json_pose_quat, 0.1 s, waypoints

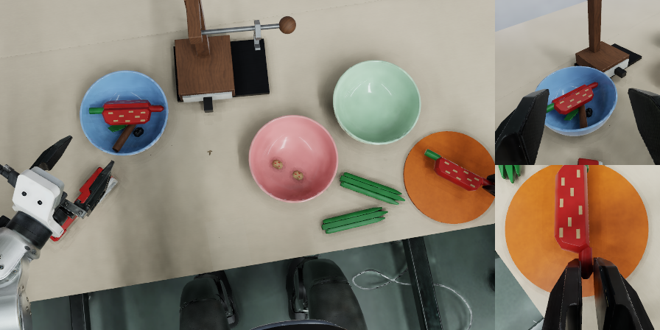R 216 -353 38, 37 50 -78, 79 -61 -2, 10. L 309 218 145, 78 -57 -26, -61 -79 -8, 60. Camera 146 27 816, 19 -2 -98, -12 -99 0
{"right": {"position": [0.216, -0.353, 0.038], "rotation": [0.152, -0.849, -0.412, -0.294], "gripper": 0.010}, "left": {"position": [0.309, 0.218, 0.145], "rotation": [0.167, 0.744, -0.277, 0.585], "gripper": 0.060}}

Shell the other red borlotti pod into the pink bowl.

{"right": {"position": [0.221, -0.349, 0.052], "rotation": [0.156, -0.841, -0.416, -0.308], "gripper": 0.000}, "left": {"position": [0.309, 0.217, 0.146], "rotation": [0.170, 0.743, -0.276, 0.585]}}
